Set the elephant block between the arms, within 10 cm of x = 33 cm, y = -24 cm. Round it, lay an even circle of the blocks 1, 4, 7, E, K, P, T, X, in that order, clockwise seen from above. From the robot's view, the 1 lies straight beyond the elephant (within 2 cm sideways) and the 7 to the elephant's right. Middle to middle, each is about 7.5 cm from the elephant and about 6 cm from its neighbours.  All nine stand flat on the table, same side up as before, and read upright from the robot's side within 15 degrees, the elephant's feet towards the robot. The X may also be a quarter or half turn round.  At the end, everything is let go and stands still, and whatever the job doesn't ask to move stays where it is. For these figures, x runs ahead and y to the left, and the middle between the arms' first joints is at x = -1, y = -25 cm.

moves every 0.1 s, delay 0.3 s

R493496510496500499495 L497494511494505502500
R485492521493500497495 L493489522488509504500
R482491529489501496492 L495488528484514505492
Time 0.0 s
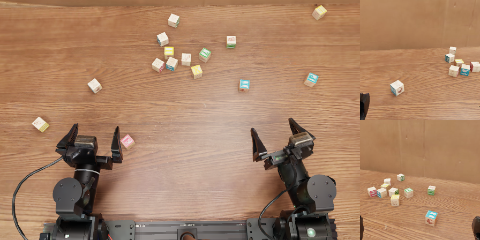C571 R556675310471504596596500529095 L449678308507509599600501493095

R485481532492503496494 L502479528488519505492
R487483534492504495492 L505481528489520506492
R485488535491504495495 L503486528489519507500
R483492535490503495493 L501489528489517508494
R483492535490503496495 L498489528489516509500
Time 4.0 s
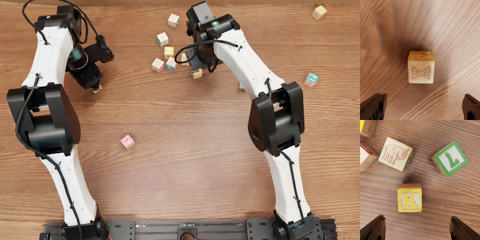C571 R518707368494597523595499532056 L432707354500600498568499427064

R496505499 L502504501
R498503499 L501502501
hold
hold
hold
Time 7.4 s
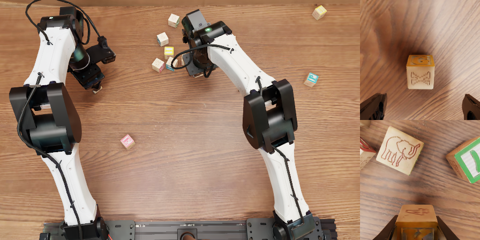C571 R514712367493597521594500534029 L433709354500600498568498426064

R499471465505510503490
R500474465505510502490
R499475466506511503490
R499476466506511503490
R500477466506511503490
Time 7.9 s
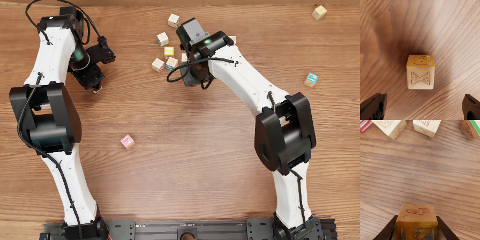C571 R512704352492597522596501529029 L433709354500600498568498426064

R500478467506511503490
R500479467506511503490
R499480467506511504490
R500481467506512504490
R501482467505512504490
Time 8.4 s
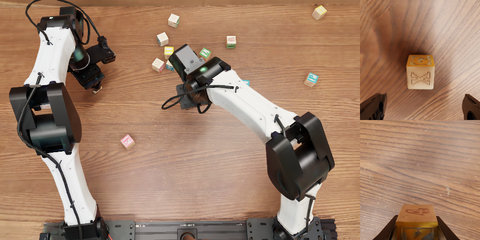C571 R510703333494597522598501522029 L433709354500600498568498426064

R501483467505512504490
R501484468505512504490
R500484467505511504490
R501485467505512504490
R502486466505512504490
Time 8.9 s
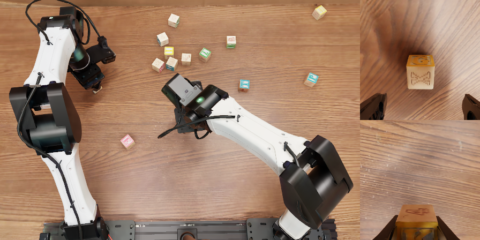C571 R509703316496597522599501514029 L433709354500600498568498426064

R503487468505512503490
R503487480505510503490
R505495493504509502490
R508503501503507500490
R508506502503506499490
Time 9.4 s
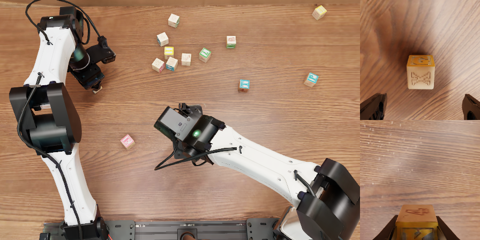C571 R508702301496597522600502509029 L433709355500600498568498426064

R505503504503504500490
R504504504503504499490
R504505504502503499490
R504507504502503499490
R504506503502503499490
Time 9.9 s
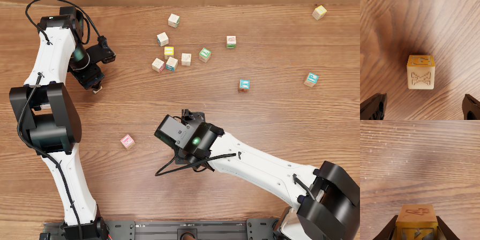C571 R509705299498598522600501504029 L433709355500600498568498426064

R504505504502503499490
R503505504503503499490
R503505504503503500490
R503502504503503500490
R503500504503503500490
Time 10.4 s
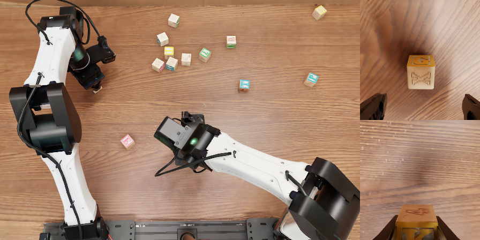C571 R509708299500598521600499504029 L433709355500600498568498426064

R502498505503503500490
R502497505503503500490
R502497504504503500490
R502496505504503501490
R502496504503502501490
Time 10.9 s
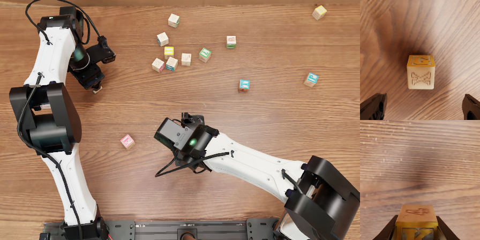C571 R510710299501598520600498504029 L433709355500600498568498426064

R501496503
R500495502
R500496502
R500496501
R500496501
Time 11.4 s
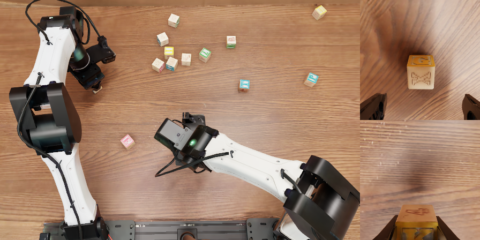C571 R510711299502598522600497502029 L433709355500600498568498426064

R500497501
hold
hold
hold
R500513500 L499513501
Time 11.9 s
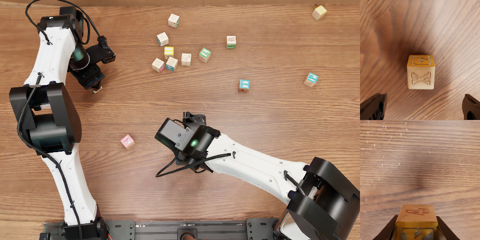C571 R510710300501597523600499502029 L433709355500600498568498426064

R500526501 L498527502
R503532499 L499534498
R505533497498500496490 L500538489493501499500
R506528497497500495490 L500530487493501500500
R505522497497500496490 L500521489495501500500
R504515498498500497490 L499513489496500500500
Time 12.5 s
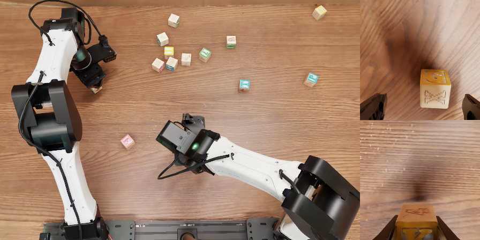C571 R509716301497597526600502502029 L432716358500600501568501426064

R504512498498500496490 L500510489496500500500
R505511498498500496490 L500510488496500500500
R504511498498500496490 L500510488496500500500
R504510498498500497490 L500509488496500500500
R504510498498500497490 L500508489496500500500
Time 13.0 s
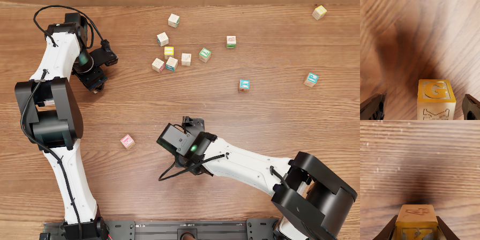C571 R509718300498597525600502502029 L432719358500600501567501426064

R503508498498500497514 L499506492497500500460
R502505499499500498514 L499503495498500500460
R501502500499500499511 L499502496499500500475
L499502497499500500489
L500501497499500500489
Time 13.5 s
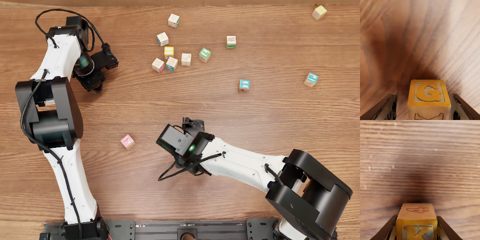C571 R510721300501597524600499502037 L432721356500600498567499426036

L500501497499500500489
R495487503502500502500 L500501497
R490474507503500505500 L500501497
R486460510505500507500 L500501498
R482448512506500510500 L500501498
R483446519508494509510
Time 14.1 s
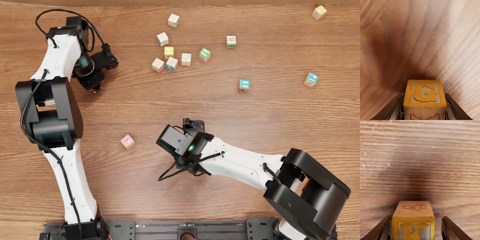C571 R511721299503598522600496502042 L432721356500600498567499426029

R487450525509489507510
R492460534510483504516
R494466540510479502511
R493471544511476501508 L499487504502500500490
R491474546512474501500 L499474508505500500490
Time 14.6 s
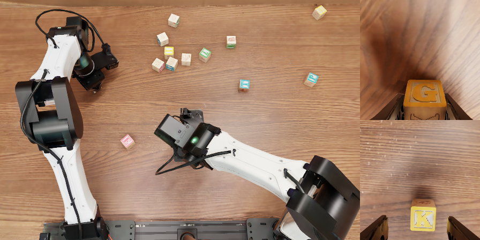C571 R508708304497596527600501506055 L432721356500600498567499426029

R491480544511472501500 L499460510507500501490
R492485543509471500500 L499447515510500501490
R491489541508471499500 L506437516512504501490
R490489541508471500500 L512430518514508501490
R489488541509470501500 L524435513514511501490
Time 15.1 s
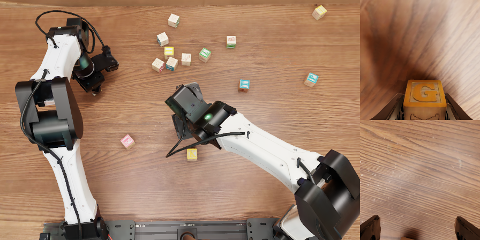C571 R509701322489592538595498531065 L433720353500600493567495426029

R489487541509470502500 L534444510513513501490
R488487541509469502500 L540455505511514500490
R487487541508469503500 L541465498508514500490
R486486541508469504500 L541473494507513500490
R486485541509469505500 L541476493507513499490
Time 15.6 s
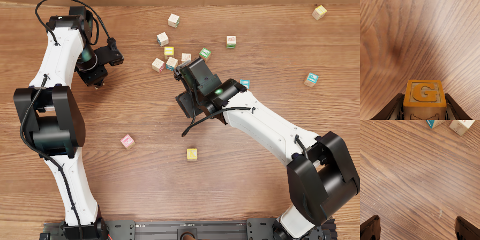C571 R509699341478588542580491559065 L442705353499600499557500418029

R485484540509469506500 L541477494507513499490
R485484540509469506500 L541476497508513499490
R485485539509469507500 L542477498508513498490
R486485538508469507500 L543477497508513498490
R486485538508469507500 L543477497509513498490
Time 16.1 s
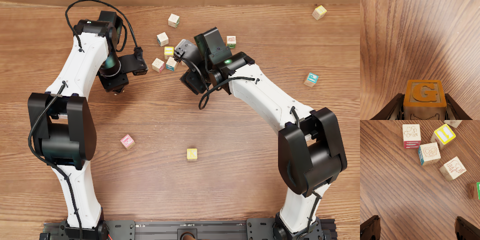C571 R509698357465585540560487579065 L456704346499600497543498410029

R486484539509469508500 L544477497509512497490
R486484535509471509500 L544477497508512497490
R487485531509472510500 L543477497508512497490
R488485524508476509500 L544477497508512497490
R489486519507480509500 L544477496508512496490
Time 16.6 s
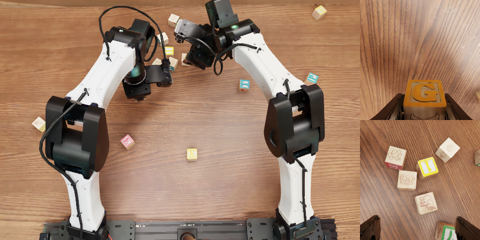C571 R507697376450581530531484594065 L474704340498600498524498403029

R490486510506486508500 L541477497508511496490
R491487505505490507500 L538477499508510496490
R493488500503493506500 L532477502508508496490
R493489501503495506500 L528477505508507495490
R496503497499497505500 L518485506506504496490
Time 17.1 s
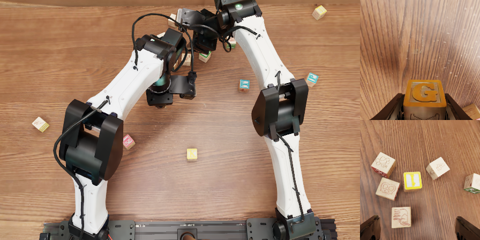C571 R506696383441578523513481597065 L490704334498600498508498400029

R497513495497497504500 L511493506504502497490
R500521491494498502500 L508498505503501498490
R500515493496498502500 L507500504502501498490
R500513494496499502500 L506503503
R500512495497499502500 L506504504501501499490
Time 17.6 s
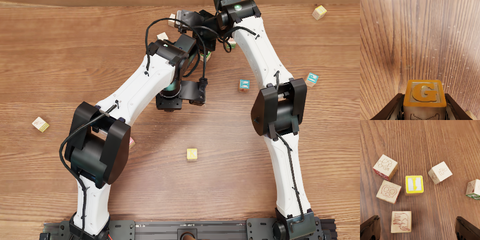C571 R505699383439577520510482598065 L494704332498600499504499400029

R500510495497499502500 L506504503
R500509495497499502500 L506503504
R500507496497499502500 L506503504
R500507496498499502500 L506501504502501499490
R499509497498499502500 L507501505
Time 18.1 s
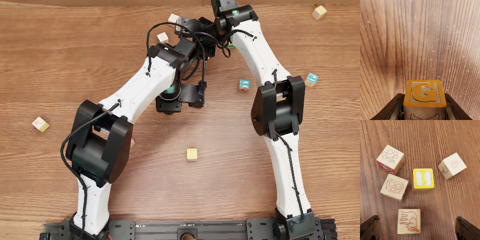C571 R505704381440578518510485598065 L493707331497600497504497400029

R500511496498499502500 L507502506502501498490
R499506497 L508501506502501498490
R500505496498499502500 L507498506502501498490
R499500498 L508496506503501498490
R499499498 L508495507503501498490
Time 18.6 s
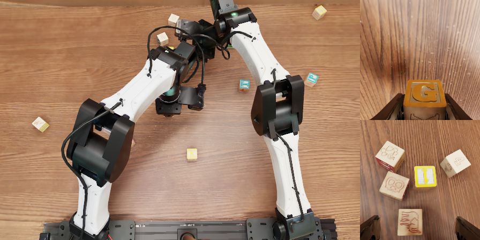C571 R505707381440578517510486599065 L493710330496600496504496400029

R499499498 L508495507503501498490
R499499498 L508494507503501498490
L507495507503501498490
L506495507503501498490
L505495506
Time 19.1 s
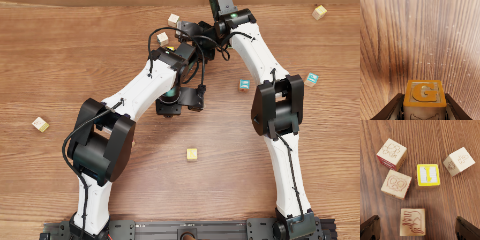C571 R505708381440578516510487599065 L493711330496600496503496400029

L504495505
L503496504
L502497503
L501498501
hold
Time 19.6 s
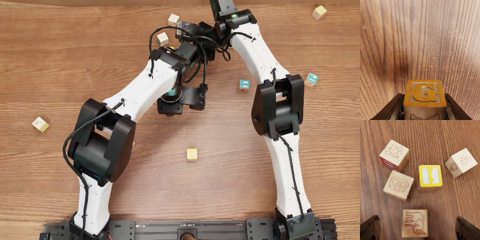C571 R505708380438577515509488599065 L494710332497600498502498400029

hold
hold
R501513502 L501513500
R501527503 L502526499
R501533501 L500533495
R501536499497501499500 L495537487494500503490
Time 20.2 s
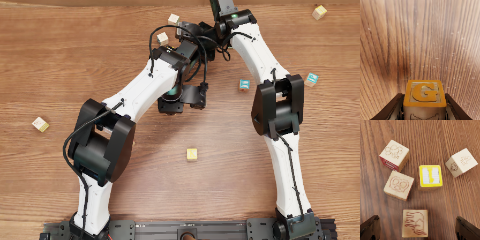C571 R505708380438577516509487599065 L495709333498600499502499400029

R500532498497500499500 L494529487494499503490
R501529497496500498500 L494521489495499502490
R501522497496500499500 L494514489496499502490
R501516498 L494511489496500502490
R500512498 L494510489496500502490
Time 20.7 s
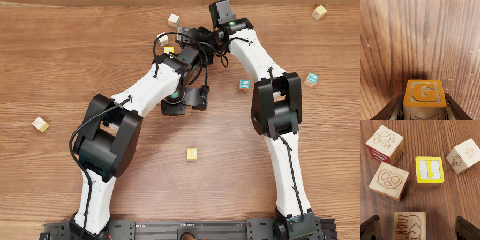C571 R505716382438576517509485598065 L497718335500600501502501400029

R500511499 L494510489496500502490
R500511498 L494510489496499502490
R500511498 L494510489496499502490
R500509499498501499460 L495508492497499501514
R500506499499501499460 L497505495498500501514
R500503500500501500473 L499502498499500500510
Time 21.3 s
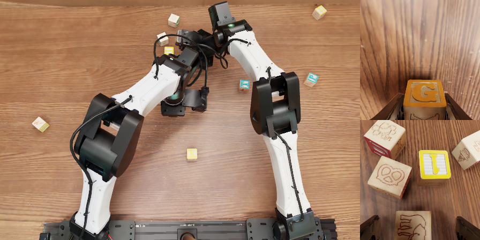C571 R505719381438577516509487599065 L496720333499600499502500400029

R500501500500500499487
R501502499499500499487
R501501499499501499487
R500487503502500500490 L502488504502500499500
R500474505503500500490 L504476508504500497500
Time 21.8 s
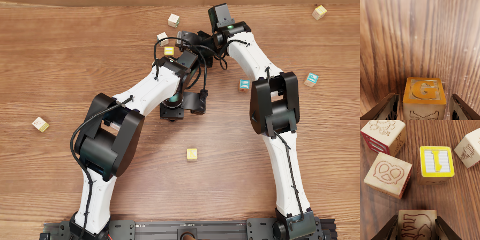C571 R505720381438577516509487599031 L495721332498600498502498400042

R500460508506500501490 L506463511506500496500
R499448514510500502490 L508451515508500495500
R500440510511500502490 L504443514510496494505
R502431506511500502490 L499439509510493494505
R503431493510499503490 L488446500508487495510
R503433484511499503490 L481456495507482496508
R502445473509498503490 L472467489505479496507
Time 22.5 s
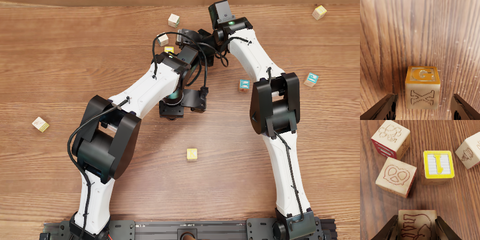C571 R505716380439578514509490599031 L495714332498600498502498400045

R501458467507497502490 L466477482503477498500
R498468463506497502490 L466482481502477498500
R497472462506496502490 L467483481503477498500
R494473461506496502490 L468484482504478497500
R492472460506495502490 L468485483504478497500
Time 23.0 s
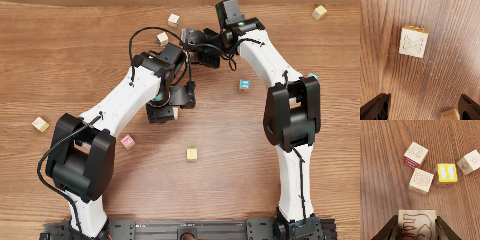C571 R508703370438577517509486599031 L486704326500600501522501403057

R492474460506496502490 L468486483504478498500
R492475461506496502490 L469487483504478498500
R493476461506496502490 L472488484504480498500
R494478461506497502490 L474488487505481498500
R495479461506497502490 L479489490505484498500
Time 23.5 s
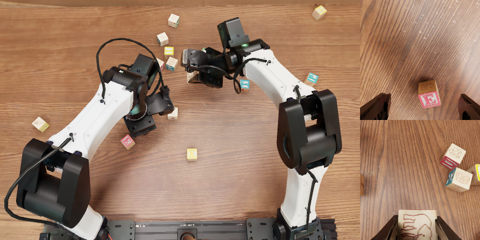C571 R508702352437577514505486599031 L471702315500600500549500413057

R495480461505498502490 L483490493504487499500
R496481461505498502490 L490491498504491499500
R496482461504498502490 L495491500504494499500
R496483461504498502490 L497491501504496499500
R496484464504498502490 L497491502504497499500
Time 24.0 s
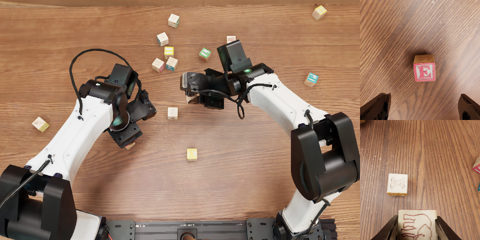C571 R508701336436576513502485599031 L463701310500600501563501422057

R496485476504499502490 L497491503504497499500
R497494487503500501490 L497499501502497500500
R498503495501500500490 L498506499500498500500
R499508495500500499490 L498513496497499501500
R497505497 L498511497497499501500
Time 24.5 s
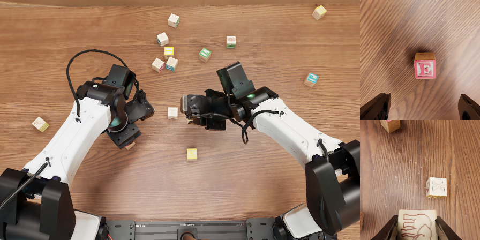C571 R508700322436576511499485599031 L463701310500600502565501424057

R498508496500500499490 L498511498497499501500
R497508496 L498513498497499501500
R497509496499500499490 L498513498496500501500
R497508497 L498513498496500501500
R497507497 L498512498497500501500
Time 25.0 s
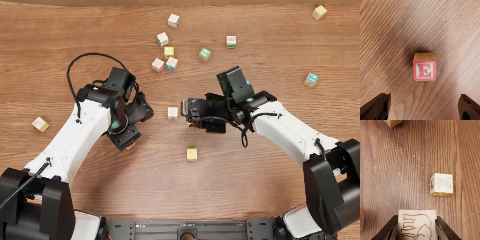C571 R508703321437577511499486599031 L462703309500600502566501425057

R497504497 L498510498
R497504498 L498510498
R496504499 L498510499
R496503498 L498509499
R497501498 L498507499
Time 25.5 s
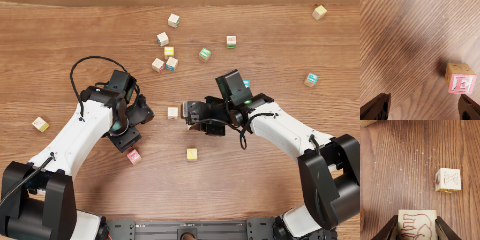C571 R509707320437577510499487599031 L462706309500600500566500425057

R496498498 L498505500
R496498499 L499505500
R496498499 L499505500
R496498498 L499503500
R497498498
